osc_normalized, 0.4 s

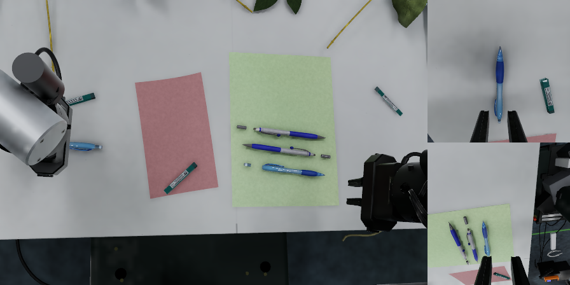R 168 -186 110, 3 22 -97, -99 12 0, 22. L 256 303 55, -1 -11 -99, 100 -7 0, 21. Camera 142 201 860, 14 -19 -97, -1 -98 19

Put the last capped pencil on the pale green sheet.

[0.000, 0.000, 0.000, 0.000, 0.000, 0.000, 0.49, 0.005, 0.025, -0.009, 0.000, 0.000, 0.000, 0.49]
